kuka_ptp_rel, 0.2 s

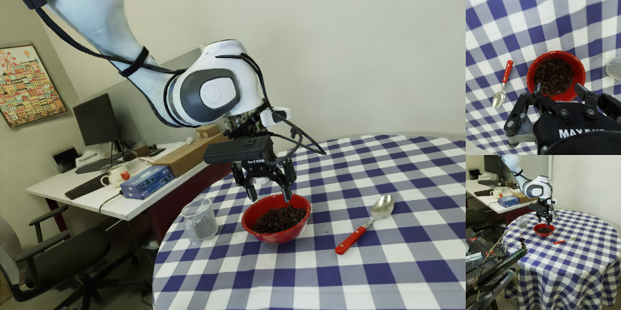R joints 1 36 -13 -117 15 151 -23, 577 -128 90, -1 1 -100, 0 100 1, 76. Camera 133 -399 382, 76 57 -30, 49 -82 -31

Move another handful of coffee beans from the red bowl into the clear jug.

PTP_REL {A1 -0.52, A2 2.14, A3 0.67, A4 0.68, A5 0.73, A6 1.44, A7 -0.52}
GRIP(75.7)
